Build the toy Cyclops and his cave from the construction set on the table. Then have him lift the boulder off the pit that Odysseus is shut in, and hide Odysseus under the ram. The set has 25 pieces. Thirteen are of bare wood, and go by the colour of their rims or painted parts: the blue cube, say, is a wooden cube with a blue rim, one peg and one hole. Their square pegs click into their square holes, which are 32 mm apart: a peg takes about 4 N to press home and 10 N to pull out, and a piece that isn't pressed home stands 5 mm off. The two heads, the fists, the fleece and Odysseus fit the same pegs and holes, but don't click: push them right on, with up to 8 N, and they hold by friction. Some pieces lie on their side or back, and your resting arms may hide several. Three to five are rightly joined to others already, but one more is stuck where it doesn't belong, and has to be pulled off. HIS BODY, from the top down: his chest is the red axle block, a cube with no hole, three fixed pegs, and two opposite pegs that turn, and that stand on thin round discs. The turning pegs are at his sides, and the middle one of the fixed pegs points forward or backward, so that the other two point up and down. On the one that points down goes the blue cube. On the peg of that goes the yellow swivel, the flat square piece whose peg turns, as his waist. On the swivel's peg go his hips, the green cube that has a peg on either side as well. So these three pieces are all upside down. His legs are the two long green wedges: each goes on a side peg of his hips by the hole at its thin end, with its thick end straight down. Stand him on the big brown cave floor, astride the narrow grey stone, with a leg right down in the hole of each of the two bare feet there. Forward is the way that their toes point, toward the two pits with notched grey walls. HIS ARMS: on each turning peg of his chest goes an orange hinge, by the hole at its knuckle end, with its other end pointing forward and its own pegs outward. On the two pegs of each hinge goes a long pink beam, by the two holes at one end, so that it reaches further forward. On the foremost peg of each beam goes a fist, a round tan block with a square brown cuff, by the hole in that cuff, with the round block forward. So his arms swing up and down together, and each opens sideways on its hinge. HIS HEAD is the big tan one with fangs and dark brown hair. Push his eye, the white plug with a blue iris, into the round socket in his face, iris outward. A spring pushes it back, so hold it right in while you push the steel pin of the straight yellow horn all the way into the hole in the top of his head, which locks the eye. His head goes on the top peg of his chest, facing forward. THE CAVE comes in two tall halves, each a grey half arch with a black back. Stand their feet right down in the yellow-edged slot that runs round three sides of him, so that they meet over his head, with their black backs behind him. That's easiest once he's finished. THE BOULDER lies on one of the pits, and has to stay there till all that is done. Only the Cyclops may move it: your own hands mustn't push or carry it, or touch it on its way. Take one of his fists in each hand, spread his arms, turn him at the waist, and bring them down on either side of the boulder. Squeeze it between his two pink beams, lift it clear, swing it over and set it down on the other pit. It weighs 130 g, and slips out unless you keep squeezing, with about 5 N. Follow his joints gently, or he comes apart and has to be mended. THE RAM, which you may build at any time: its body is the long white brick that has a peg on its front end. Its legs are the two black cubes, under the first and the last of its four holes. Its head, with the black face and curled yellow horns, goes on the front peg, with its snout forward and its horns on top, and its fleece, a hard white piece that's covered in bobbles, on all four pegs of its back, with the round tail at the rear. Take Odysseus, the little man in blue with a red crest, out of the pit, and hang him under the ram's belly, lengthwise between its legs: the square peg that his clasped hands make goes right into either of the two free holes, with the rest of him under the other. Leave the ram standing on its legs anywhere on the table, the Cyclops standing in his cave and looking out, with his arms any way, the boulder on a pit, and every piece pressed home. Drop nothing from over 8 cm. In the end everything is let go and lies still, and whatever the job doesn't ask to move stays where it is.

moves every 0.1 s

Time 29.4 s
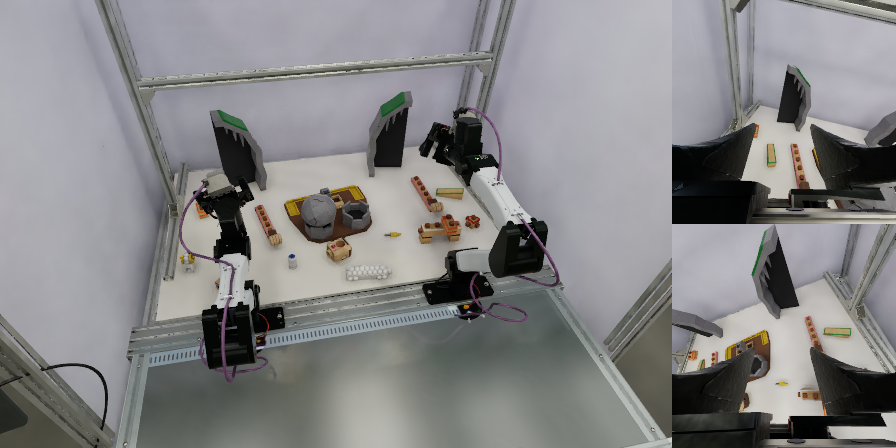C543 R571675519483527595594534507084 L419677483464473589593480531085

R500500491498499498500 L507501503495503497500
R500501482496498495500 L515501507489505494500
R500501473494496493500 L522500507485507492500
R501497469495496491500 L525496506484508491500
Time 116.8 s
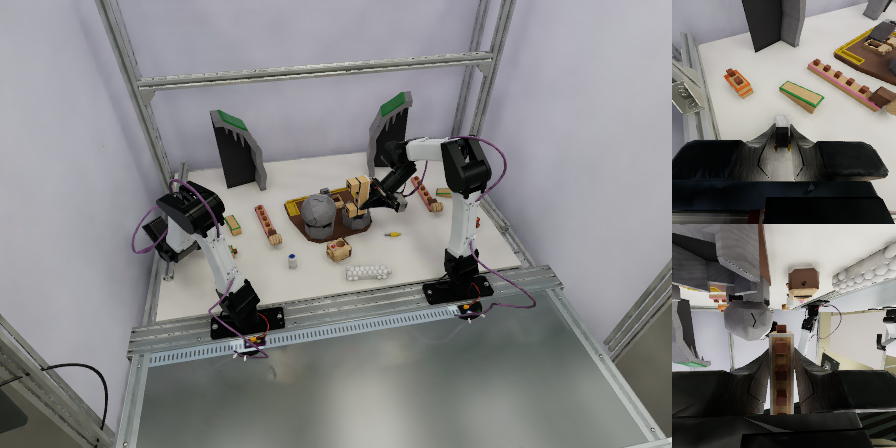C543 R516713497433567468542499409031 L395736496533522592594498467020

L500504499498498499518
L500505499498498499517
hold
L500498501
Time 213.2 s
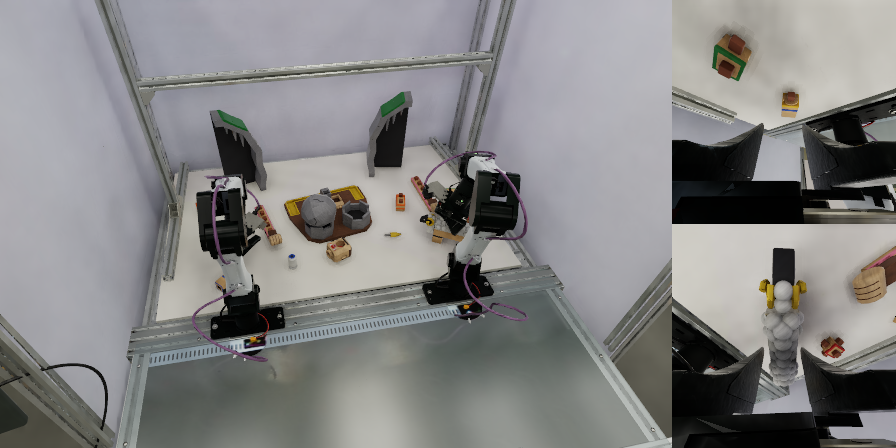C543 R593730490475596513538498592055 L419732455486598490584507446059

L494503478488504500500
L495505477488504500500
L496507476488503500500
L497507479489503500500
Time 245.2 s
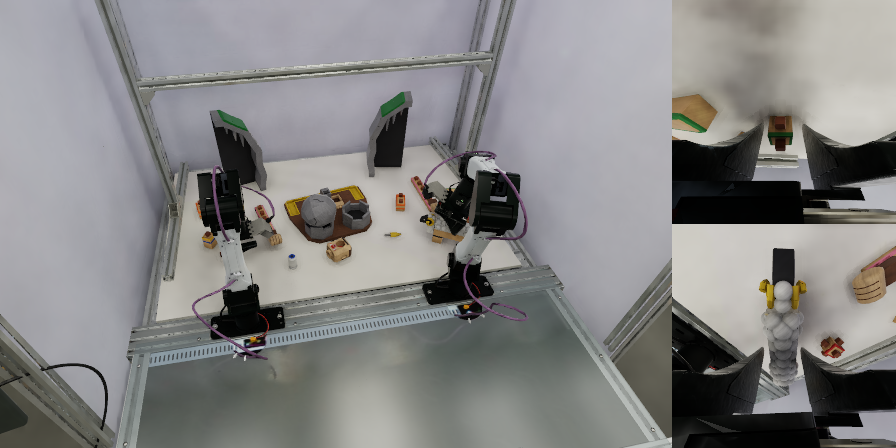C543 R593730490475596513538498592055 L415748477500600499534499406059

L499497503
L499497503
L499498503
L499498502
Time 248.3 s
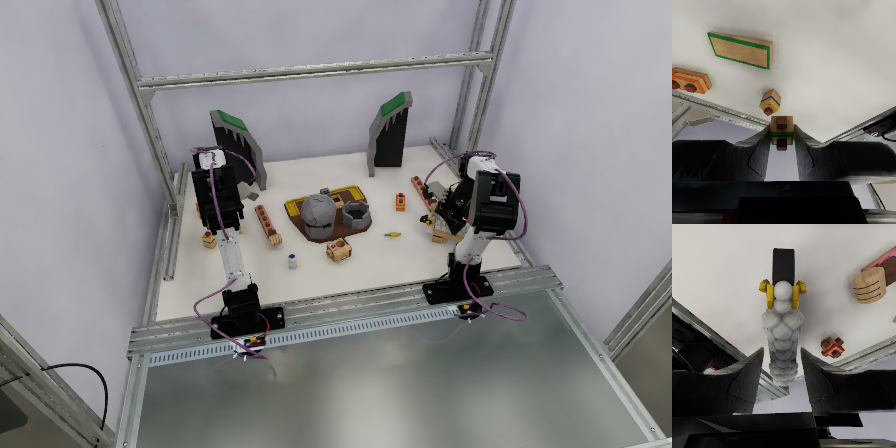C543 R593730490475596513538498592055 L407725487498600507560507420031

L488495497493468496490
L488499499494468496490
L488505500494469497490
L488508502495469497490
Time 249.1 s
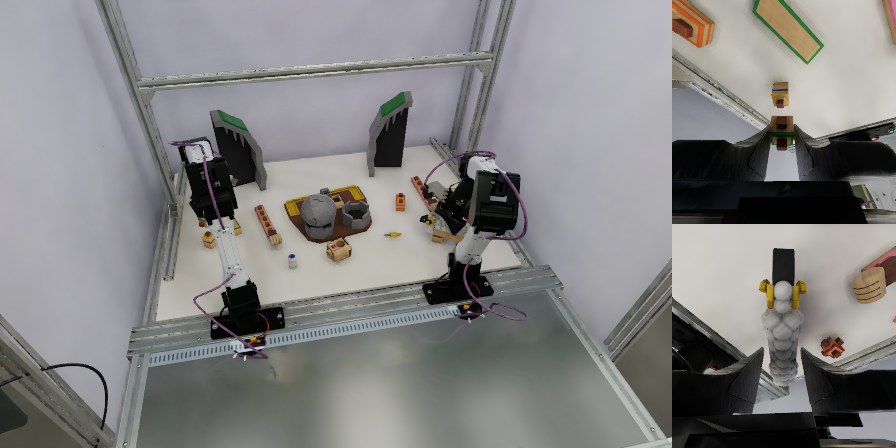C543 R593730490475596513538498592055 L398724490499600503591502460031

L498514500498491499490
L498514501498493499490
L498517501498494499490
L498519500498494499490
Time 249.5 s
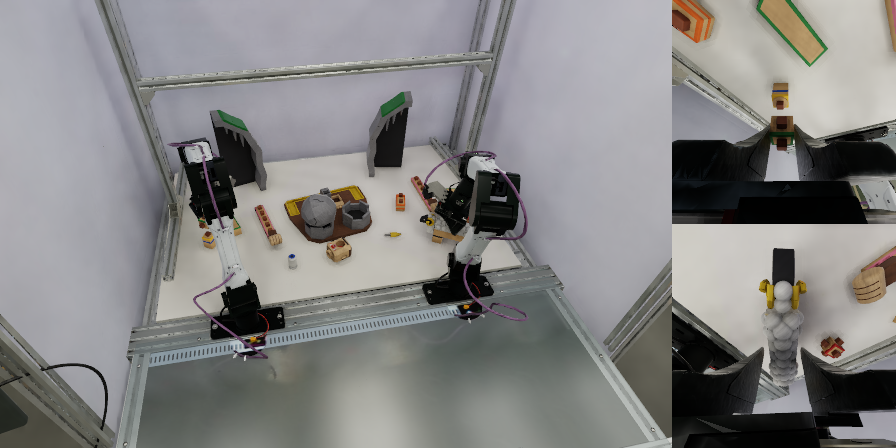C543 R593730490475596513538498592055 L398725491499600503593502464031

L498519500498495499490
L498517498497496499490
L499515497497497499490
L500514496497497499490
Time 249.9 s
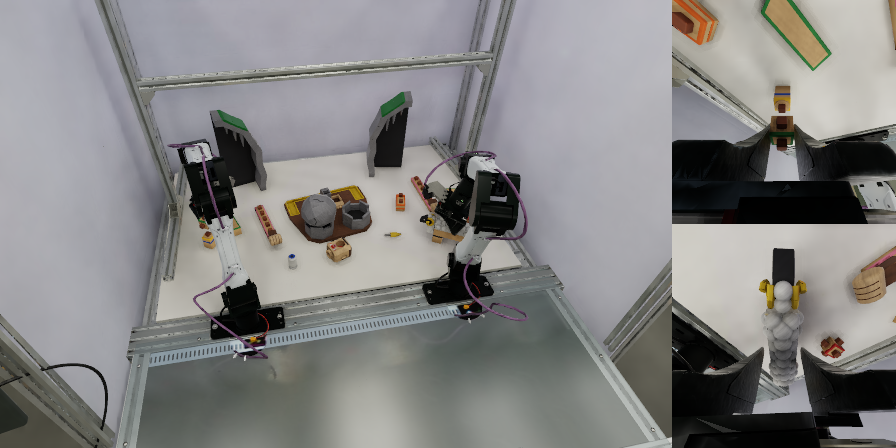C543 R593730490475596513538498592055 L397726491499600504594503465031

L500513496497497499490
L500513495496497499490
L500512495496497499490
L500512495496497499490
L500512495496497499490
L500512495497497499490
L500512495497497499490
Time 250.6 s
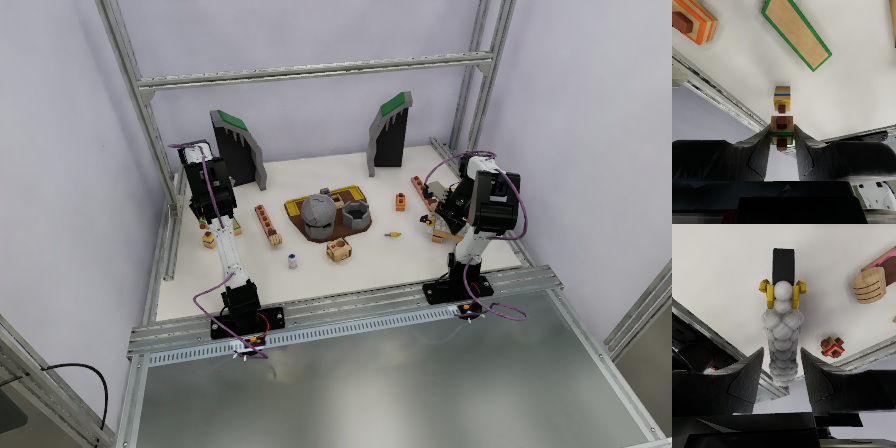C543 R593730490475596513538498592055 L397727491499600503594502466031

L500511495497497499490
L500510497497498499490
L499509497497498499490
L500509497497498499490
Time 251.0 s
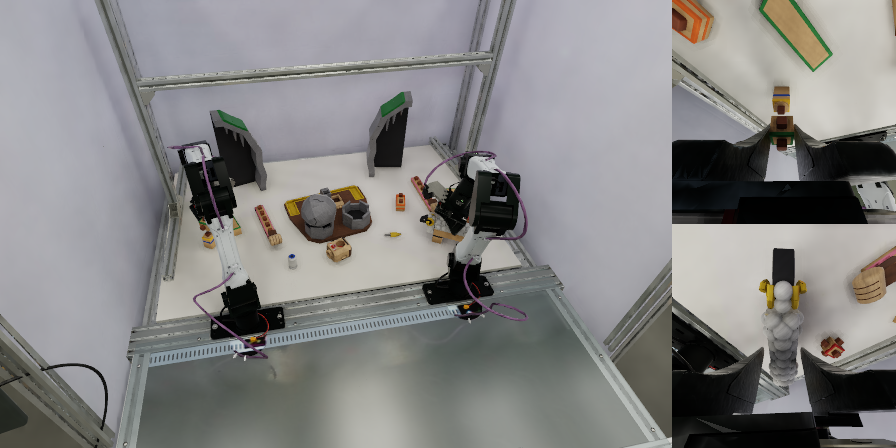C543 R593730490475596513538498592055 L397728491499600503594502466031

L499508497
L499506498
L499506498
L499506498
L499506498
L499506499
L499506499
L499506499
L499506499
L499506499
L499506499
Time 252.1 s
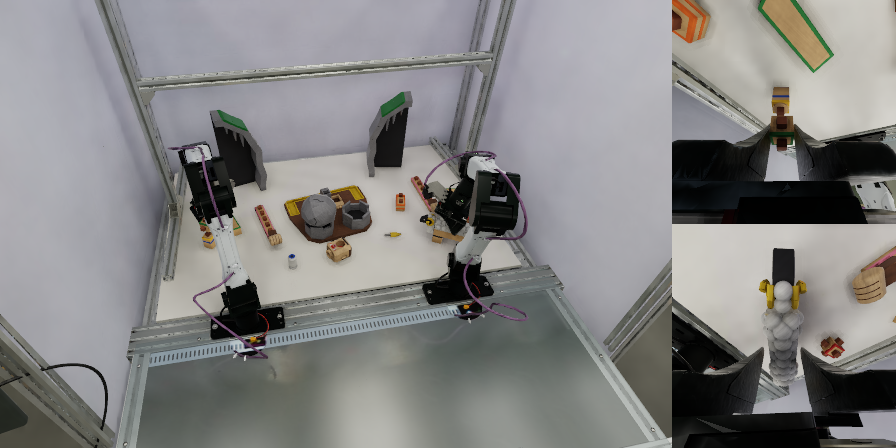C543 R593730490475596513538498592055 L397729491500600501594501467031

L499504499
L499502499
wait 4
L500501498
hold
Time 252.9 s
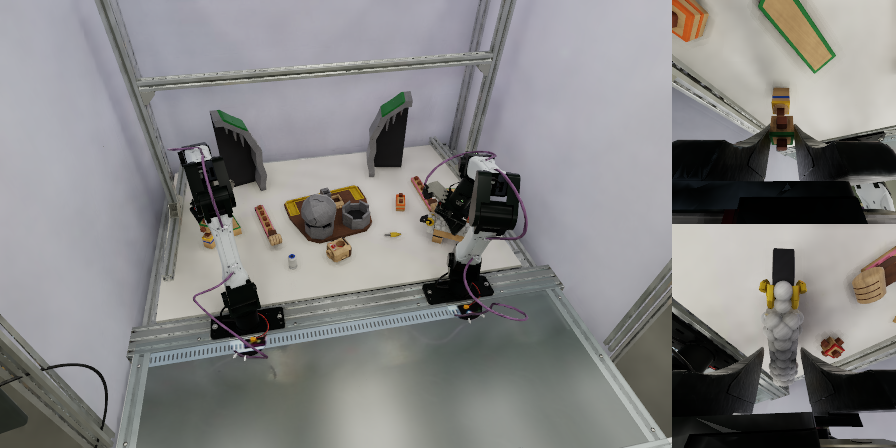C543 R593730490475596513538498592055 L397729491500600501595500468031

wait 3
L499502499
L498505500500501500490
L498504500
L497505501
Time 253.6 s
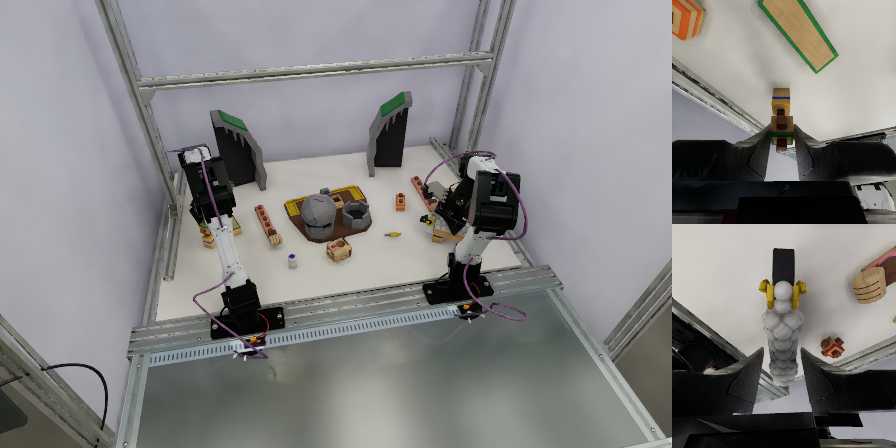C543 R593730490475596513538498592055 L397731490500600501595500468031

L496507502500503500490
L497507501500503500490
L498505501
L499502501
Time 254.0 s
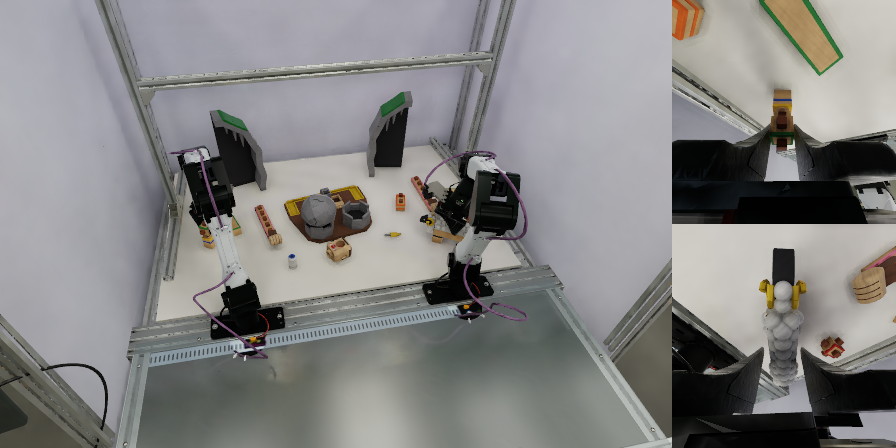C543 R593730490475596513538498592055 L396732490500600501595500469031

L499500502500503500490
hold
hold
hold
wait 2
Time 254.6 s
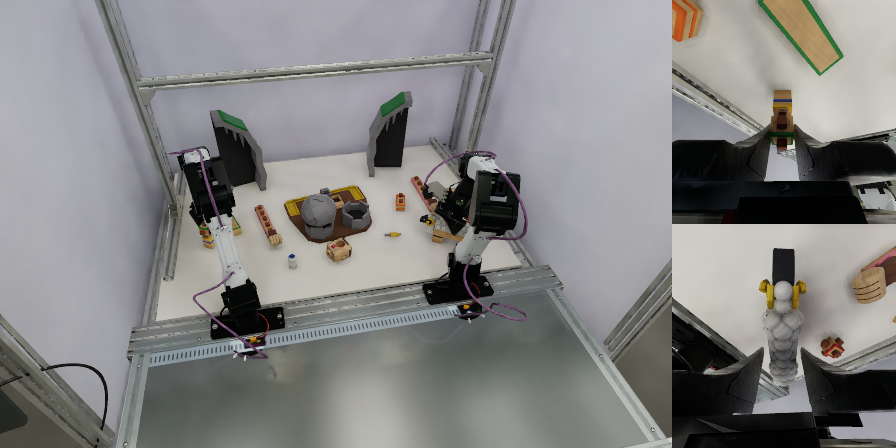C543 R593730490475596513538498592055 L396732490500600500595500467031

hold
L500499501
L500498501
L500498501
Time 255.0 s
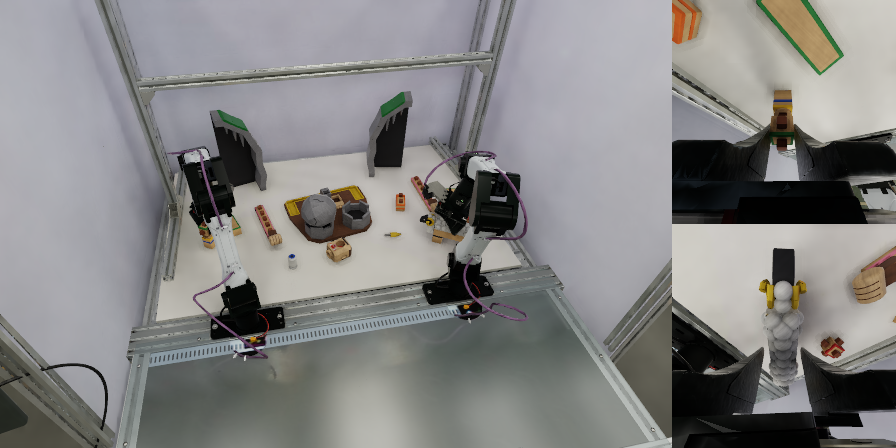C543 R593730490475596513538498592055 L396733490500600500594500466031

L500498501
L500502501
L500505500499500499490
L501508500
L501510499497500498490
L501511499497499498490
L501510499497499498490
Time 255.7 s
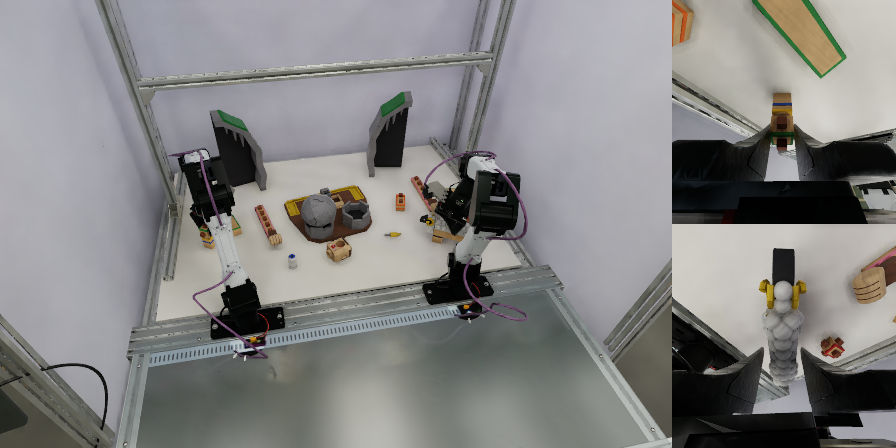C543 R593730490475596513538498592055 L396735490501600498594498466031

L501507499
L501507499
L501506499
L501505499
L501505499
L501505499
L501505499
L501505499
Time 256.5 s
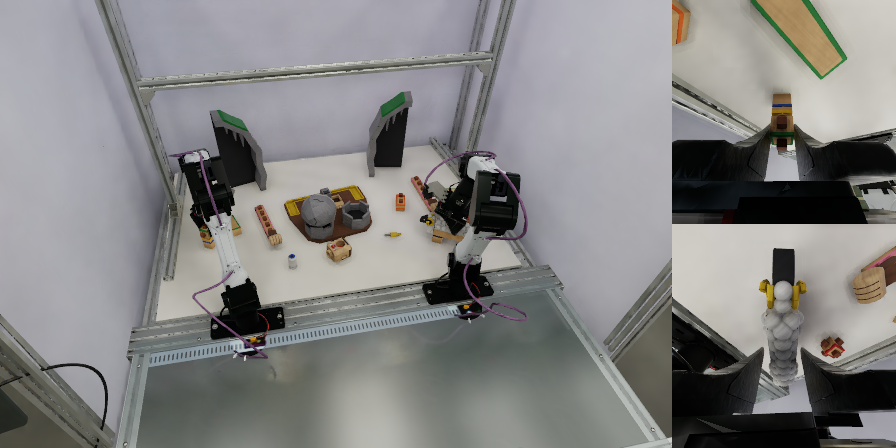C543 R593730490475596513538498592055 L396735490502600498594498466031

L501505499
L501503499
L500503500
L500503499
L500503500
L500503499
L500503499
L501503499
L500503499
L500503499
L500503499
R502490500 L500503499
R504480501500501501500 L500503499
R507470503500502500500 L500503499
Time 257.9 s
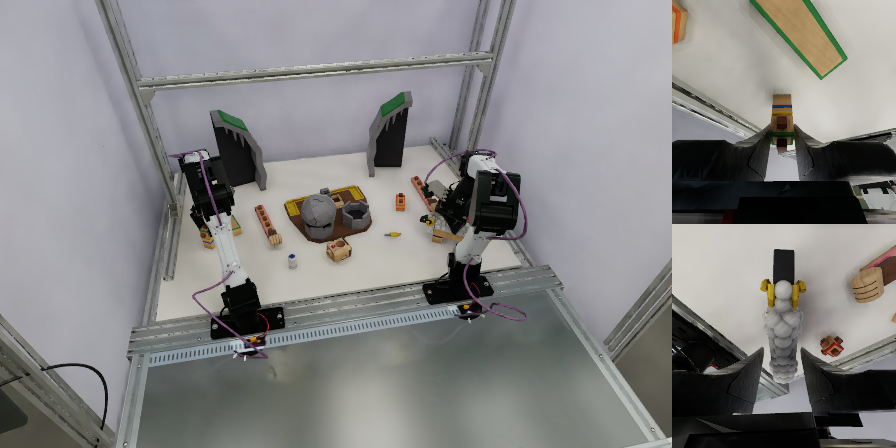C543 R593728491475596513538497592055 L396736490502600497594497466031

R509465505501503500500 L500503499
R514465507499507501529 L501503499
R518466508497511501529 L501503499
R523469513497516501521 L501503499
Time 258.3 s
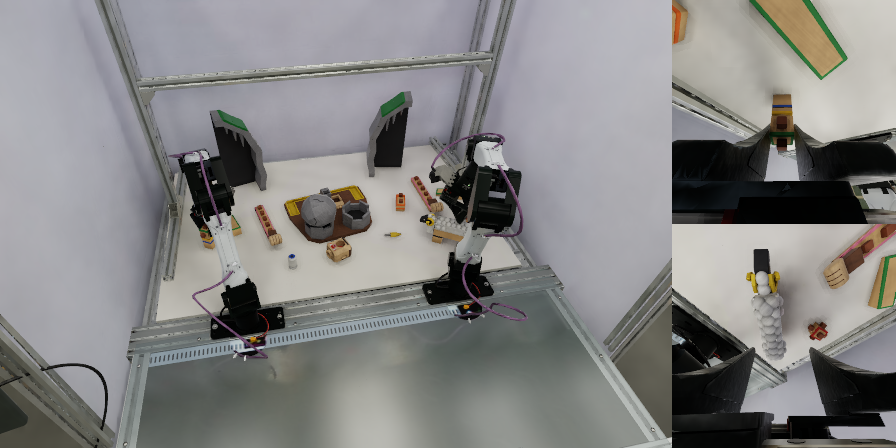C543 R597717495476596517544495590083 L396736490502600497594497466031

R525471516497519501500 L501503499
R527483517497523501500 L501503499
R529494519497525501500 L501503499
R529512519497525501500 L501503499
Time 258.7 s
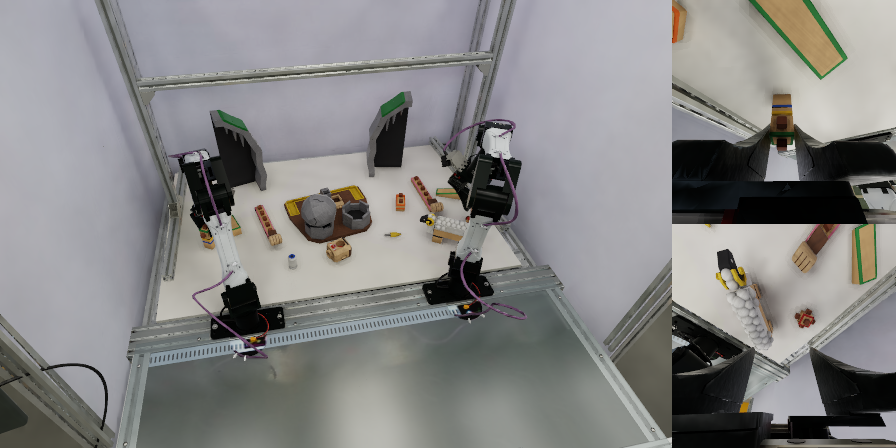C543 R604712501478596518561499580083 L396736490502600497594497466031

R529522521498524500500 L501503499
R525521521500519499500 L501503499
R522525521501517498500 L501503499
R520527517501515498500 L501503499
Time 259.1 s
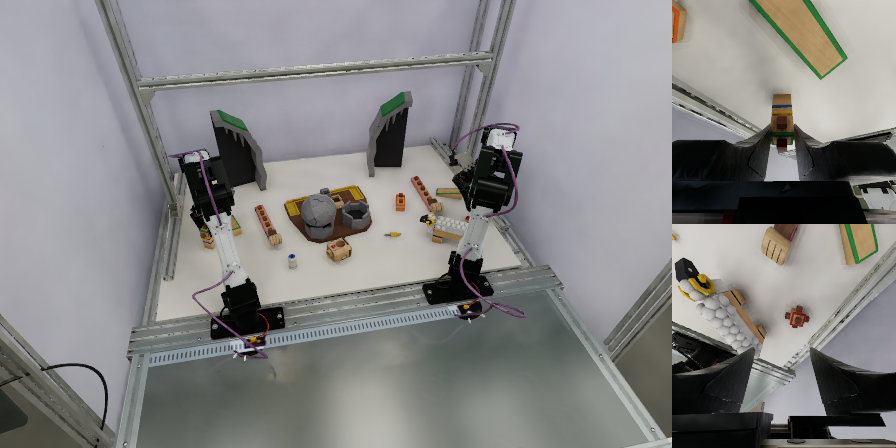C543 R610719507480596520573501569083 L396736490502600497594497466031

R518529514501514498500 L501503499
R516525510500512499500 L501503499
R514521509501510498500 L501503499
R511518508501509498500 L501503499
